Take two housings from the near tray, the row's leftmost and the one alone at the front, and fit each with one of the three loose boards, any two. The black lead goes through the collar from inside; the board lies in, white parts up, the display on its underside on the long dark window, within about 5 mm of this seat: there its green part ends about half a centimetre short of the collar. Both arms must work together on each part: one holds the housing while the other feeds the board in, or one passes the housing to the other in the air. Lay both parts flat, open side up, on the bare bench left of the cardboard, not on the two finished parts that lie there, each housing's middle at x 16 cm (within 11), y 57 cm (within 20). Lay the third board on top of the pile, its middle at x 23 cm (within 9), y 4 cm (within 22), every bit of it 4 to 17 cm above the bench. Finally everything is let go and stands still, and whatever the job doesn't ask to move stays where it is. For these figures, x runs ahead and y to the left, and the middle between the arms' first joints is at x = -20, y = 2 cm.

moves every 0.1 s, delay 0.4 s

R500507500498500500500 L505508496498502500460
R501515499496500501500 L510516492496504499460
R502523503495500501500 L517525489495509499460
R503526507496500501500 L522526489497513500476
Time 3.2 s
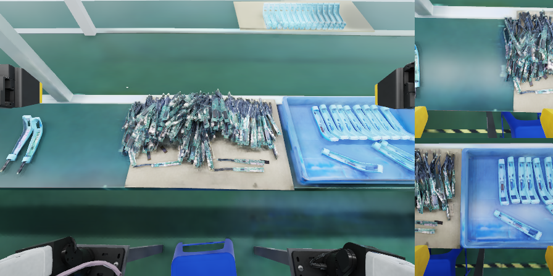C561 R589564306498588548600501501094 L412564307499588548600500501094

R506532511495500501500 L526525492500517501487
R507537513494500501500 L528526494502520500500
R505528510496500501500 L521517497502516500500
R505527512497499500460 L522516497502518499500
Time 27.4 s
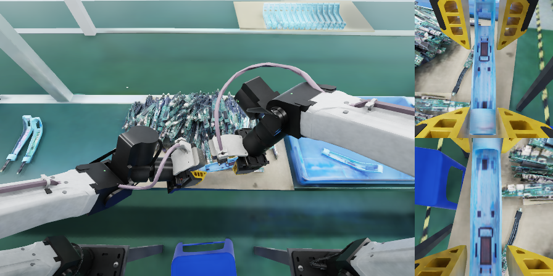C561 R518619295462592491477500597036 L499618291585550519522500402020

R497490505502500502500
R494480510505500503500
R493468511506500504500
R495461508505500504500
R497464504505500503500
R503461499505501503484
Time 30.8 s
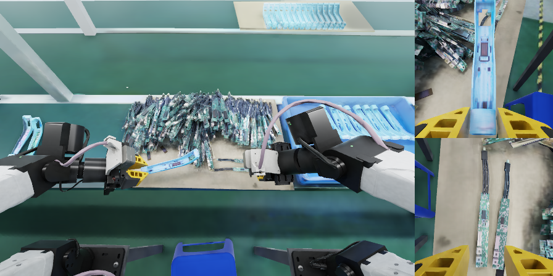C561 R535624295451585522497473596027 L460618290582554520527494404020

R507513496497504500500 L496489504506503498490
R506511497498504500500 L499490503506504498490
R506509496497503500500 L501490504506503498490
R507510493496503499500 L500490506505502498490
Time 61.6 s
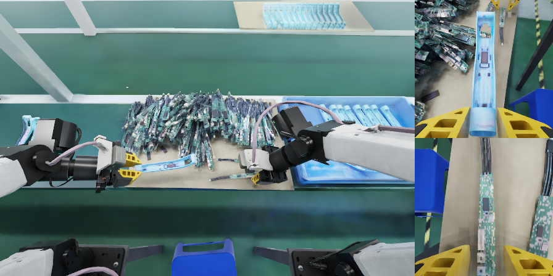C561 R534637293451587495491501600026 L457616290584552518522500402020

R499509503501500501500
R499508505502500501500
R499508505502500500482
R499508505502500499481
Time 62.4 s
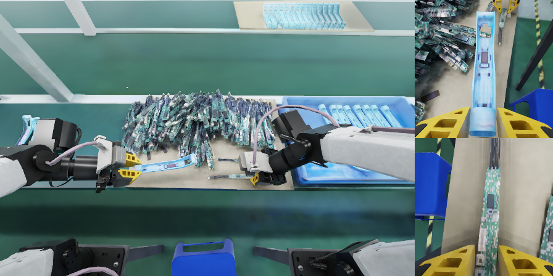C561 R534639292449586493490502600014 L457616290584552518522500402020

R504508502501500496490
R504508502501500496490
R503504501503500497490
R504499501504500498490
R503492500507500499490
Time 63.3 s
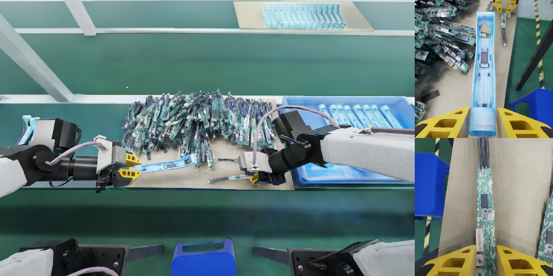C561 R534639292448585495490500600014 L457616290584552518522500402020

R500472505506501500490
R501478503503502499490
R501483506503502499490
R501488506502502498490
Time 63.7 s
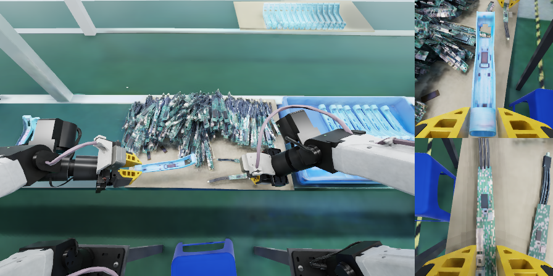C561 R533633292447585501489492599014 L457616290584552518522500402020

R501489506502503498490
R500488509503503499490
R500487510504503500490
R500487511504503500490
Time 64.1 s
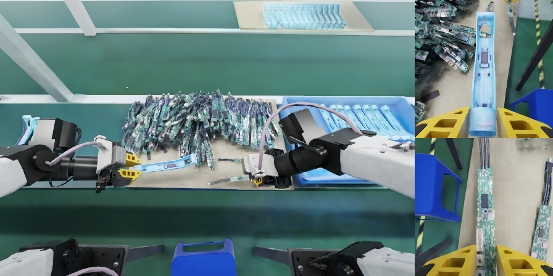C561 R534631289448585498489495599014 L457616290584552518522500402020

R499487511504503500490
R499487511505503500490
R499487512505503500490
R499489510504502500490
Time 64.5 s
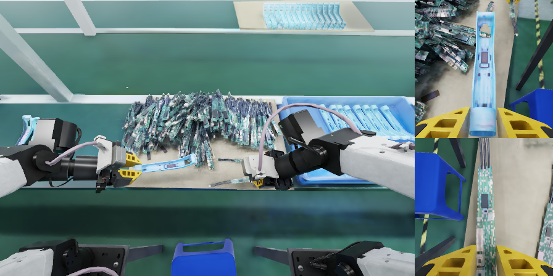C561 R534631288449586497488496599014 L457616290584552518522500402020

R500494506
R501498502
hold
hold
hold
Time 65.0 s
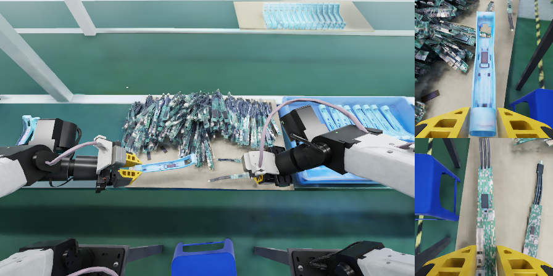C561 R534628291448586501490492599014 L457616290584552518522500402020

hold
R497487508504500502490
R494474515508500503490
R495477514507500503490
R493474511506499502490
R492472507503498500490
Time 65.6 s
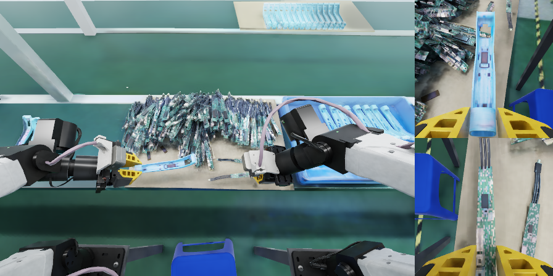C561 R534628291449586502490492599014 L457616290584552518522500402020

R489468509504497500490
R488462508503496497490
R490462503501496493490
R493475503501497494490
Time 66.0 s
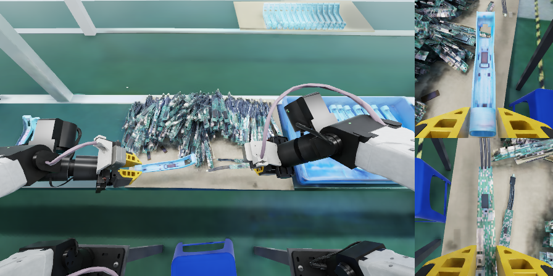C561 R532618295447585507490486599014 L457616290584552518522500402020

R498482504499498490490 L509503490499503500490
R504486500495498485490 L519505481498507499490
R505487504495498483490 L528509477497508499490
R507489509496499483490 L532510479496506498490
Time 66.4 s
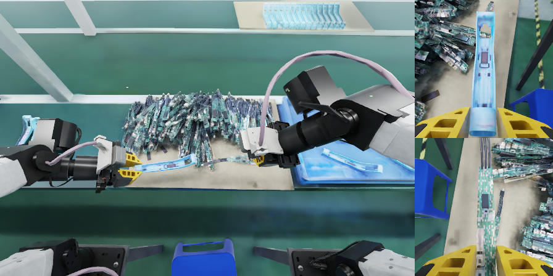C561 R529605296449586507485483598014 L457616290584552518522500402020

R510500510495500483490 L533510486493501498490
R511508511494499484490 L533511490489498498490
R511515509495499487490 L533513492487495498490
R510519507495498489490 L534515493486494499490
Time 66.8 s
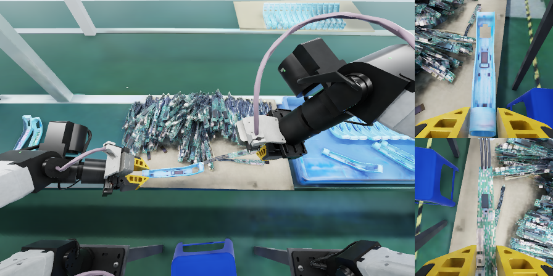C561 R530596296463593501481492598014 L465617286586550511511503401020

R506518505497498493490 L534516497485492499490
R502518505498497496490 L534513503487491499490
R501516504499497497490 L526512504488490500490
R500517503498497498490 L521510505490490500490
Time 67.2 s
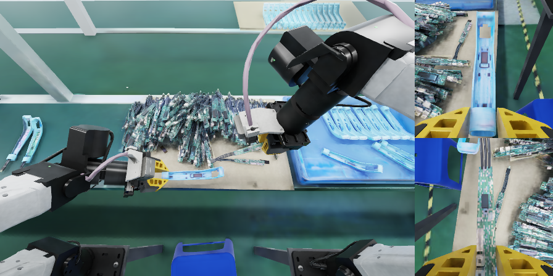C561 R533597298476597496481500598014 L478617286589545509507505400020

R500518502498497498490 L518507507493490500490
R500519501497497498490 L516505507495491500490
R501520499497497497490 L513504507496491500490
R501520498496497497490 L509502507497493500490
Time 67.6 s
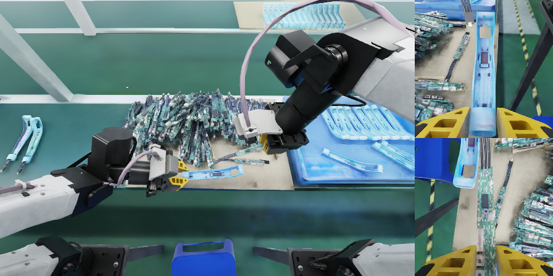C561 R534598298478597496481500598014 L489618287590542509510500400020

R502520498496498497490 L508501508498493499490
R501519498497498497490 L508499508500494499490
R501519498497498497490 L508498508500495499490
R501519498497498497490 L508498508500495499490
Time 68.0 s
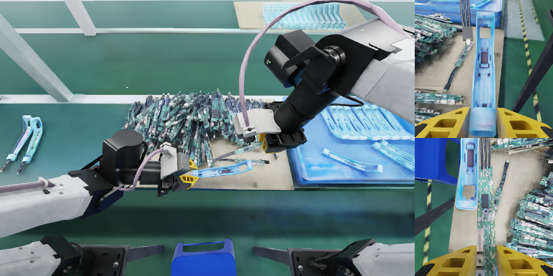C561 R533598299477597497481498598014 L494618288591540512515497401020

R500518498497498498490 L509495509501495498490
R500518498496498498490 L510494509502495498490
R500517497496498498490 L507495508501495498490
R500516497496498498490 L505497507501496499490
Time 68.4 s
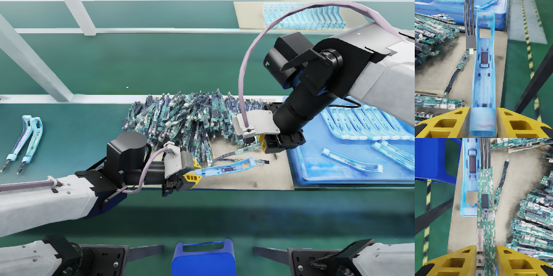C561 R533600300477597498481498598014 L496619289591540515518496402020

R500516497496498498490 L503497506500497499490
R501516497496498498490 L503497505
R501517497496498498490 L503496505501497499490
R500513497497498498490 L503496505501497499490
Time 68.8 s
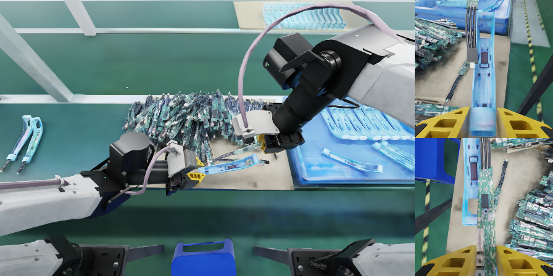C561 R533600300477597498481498598014 L498618290591538517520496402020

R500508498498498499490 L502497504
R499503499 L501498503
L501499502
hold
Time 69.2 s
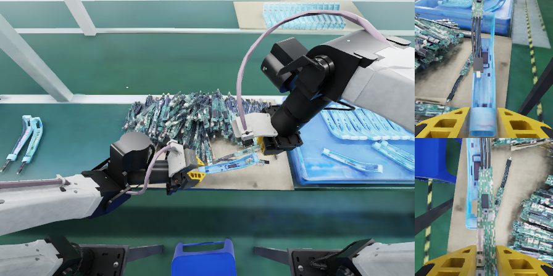C561 R534603299479598496481500598014 L499618291591537518521496402020

hold
hold
hold
R501503501
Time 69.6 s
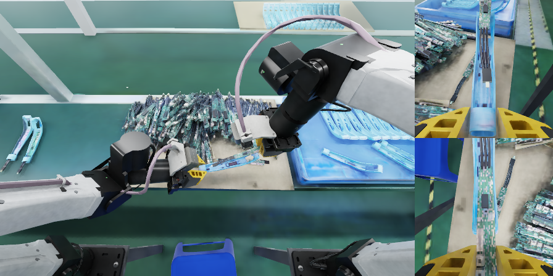C561 R534604299479598494479501598014 L499617292591537520523496403020

R502506502498500499490
R503507502
R501507503
R500506503501500501490
R500505503
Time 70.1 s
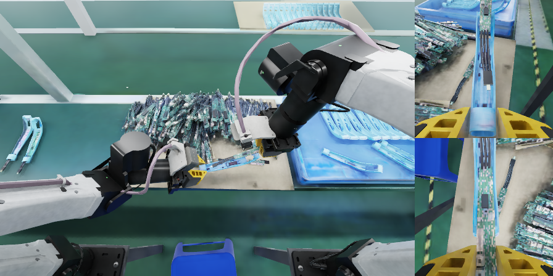C561 R533605299479598494479501598014 L499617292591537520523496403020

R501502501
R501499501
R501498502
R501498502
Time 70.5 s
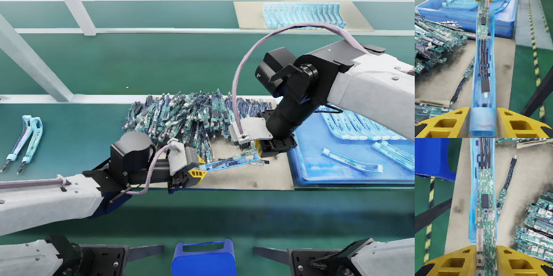C561 R533607300480598493478502598014 L499617292591537520523496403020

R501498502
R500498501
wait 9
R499499501
R497499502500500501490
R495501500500499502490
R493502498499499502490
R491504497499499502490
R491506496498500503490
R489509494497500503490
R489512491496500503490
